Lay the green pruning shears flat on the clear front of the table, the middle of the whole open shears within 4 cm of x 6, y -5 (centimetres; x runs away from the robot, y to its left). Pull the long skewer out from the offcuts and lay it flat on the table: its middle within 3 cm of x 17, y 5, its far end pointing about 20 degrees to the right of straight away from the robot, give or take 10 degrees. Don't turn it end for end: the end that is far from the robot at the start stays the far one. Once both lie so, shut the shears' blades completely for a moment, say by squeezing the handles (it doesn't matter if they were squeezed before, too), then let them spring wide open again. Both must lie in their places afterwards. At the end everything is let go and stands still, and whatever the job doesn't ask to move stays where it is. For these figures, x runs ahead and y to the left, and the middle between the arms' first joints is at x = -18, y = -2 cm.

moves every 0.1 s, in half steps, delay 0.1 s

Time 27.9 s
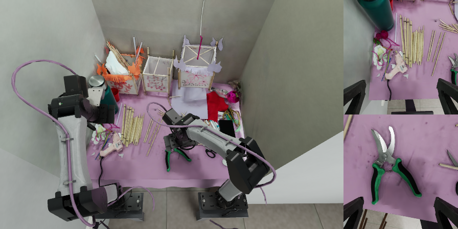C558 R514707336495599514598502520089 L433659348500590544600501498090

R576450489521520497500
R544474498513514496500
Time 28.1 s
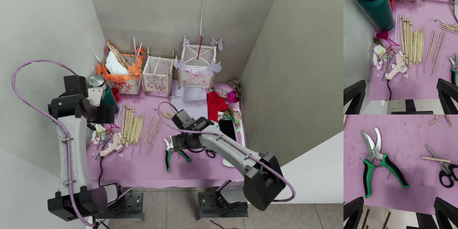C558 R521701334496598521599501514089 L433659348500590544600501498090

R524490500504510496500
R510498502503506497500
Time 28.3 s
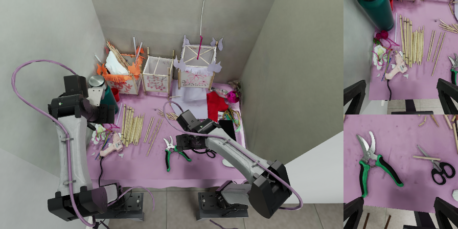C558 R525699334497597524599500512089 L433659348500590544600501498090

R505498503
R504498504
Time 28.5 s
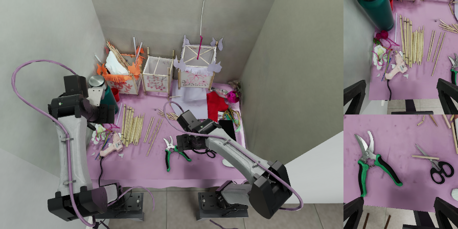C558 R525699333497597524599500511089 L433659348500590544600501498090

R504498504
R504498504
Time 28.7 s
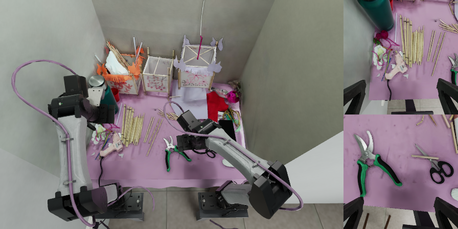C558 R525699334498597524599500511089 L433659348500590544600501498090

R501498504
hold
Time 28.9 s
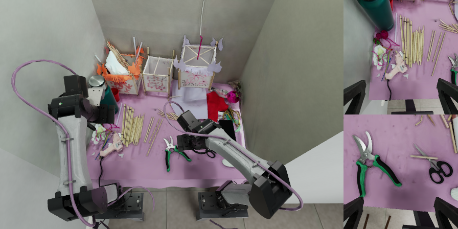C558 R526699334498597524600499510089 L433659348500590544600501498090

hold
hold
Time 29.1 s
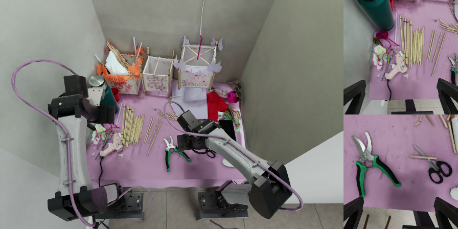C558 R526699334499597524600499509089 L433659348500590544600501498090

hold
hold
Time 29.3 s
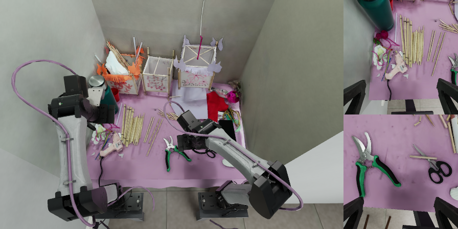C558 R526699334499597525600499509089 L433659348500590544600501498090

hold
hold
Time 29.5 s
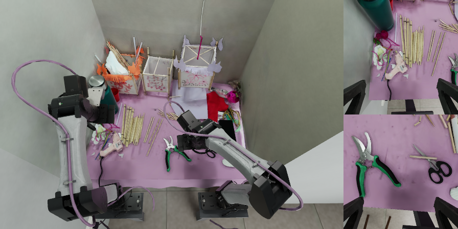C558 R526699334499597525600499509089 L433659348500590544600501498090

hold
hold
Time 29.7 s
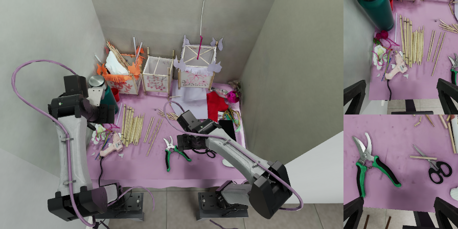C558 R526699334499597525600499509089 L433659348500590544600501498090

hold
hold
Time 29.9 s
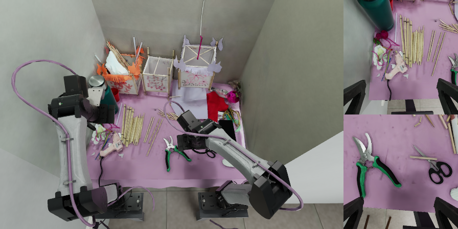C558 R526699334499597525600499509089 L433659348500590544600501498090

hold
hold
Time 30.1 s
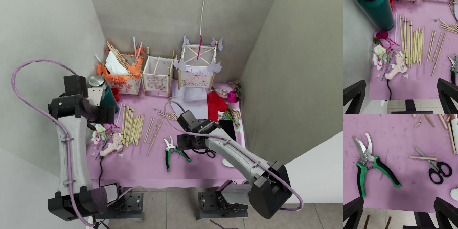C558 R526699334498597525600499509089 L433659348500590544600501498090

hold
hold
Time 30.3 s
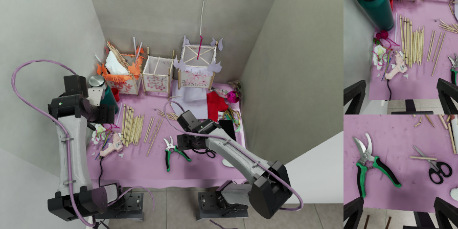C558 R526699334498597525600499509089 L433659348500590544600501498090

done
